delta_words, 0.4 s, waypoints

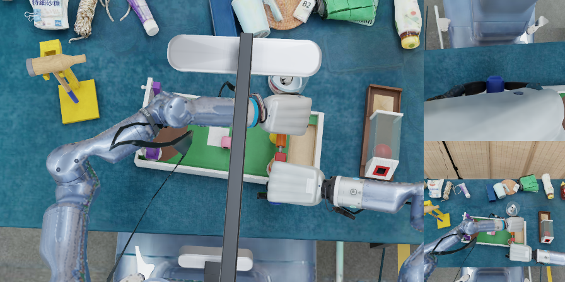R 138 1110 199, -21 97 -16, -97 -19 12, 25, tips -6 97 114, -23 116 144, -25 79 89, -39 79 74, -58 82 68. L 159 1109 378, 2 98 18, 99 0 -13, 20, tips 3 98 118, 24 115 143, 24 77 86, 39 75 74, 56 75 66. Camera 1244, 0 96 28, 100 0 0

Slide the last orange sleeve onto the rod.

R away 1 tipaway 0 close 25t500499501i500500500m500500500 L near 1 tipaway 0 open 22t501497505i500506502
